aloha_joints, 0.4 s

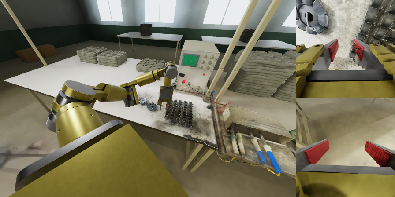R joints -94 98 -92 65 -31 -13 -154, 576 -429 -282, 76 -1 -65, -2 -100 0, 83. L joints -139 -69 132 -91 -49 115 -92, 505 407 63, -2 0 -100, 75 -66 -1, 38. Torso joints 278. Base. Head 50 40. Camera 37 45 651, 49 58 -64, 77 -64 1
[-2.418, -1.200, 2.298, -1.581, -0.852, 2.001, -1.604, 0.46, -1.634, 1.713, -1.599, 1.132, -0.542, -0.233, -2.693, 1.00, 0.278, 0.000, 0.000, 0.000, 0.872, 0.699]

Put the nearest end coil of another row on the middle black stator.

[-2.459, -1.336, 2.493, -1.674, -0.889, 1.993, -1.754, 0.47, -1.634, 1.713, -1.599, 1.132, -0.542, -0.233, -2.693, 1.00, 0.278, 0.000, 0.000, -0.001, 0.869, 0.699]
